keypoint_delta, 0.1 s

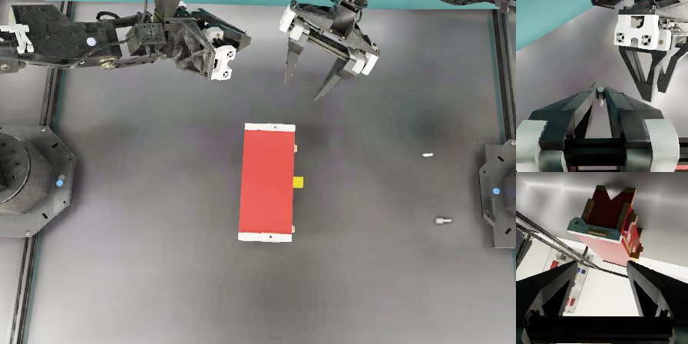R 66 665 317, -45 68 -58, 89 31 -34, 49. L -35 617 369, 79 50 36, 56 -37 -74, 7. Camera 812, -1 97 25, 100 1 0

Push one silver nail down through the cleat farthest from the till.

R497510506495508516502504504 L519538468522470457543457455
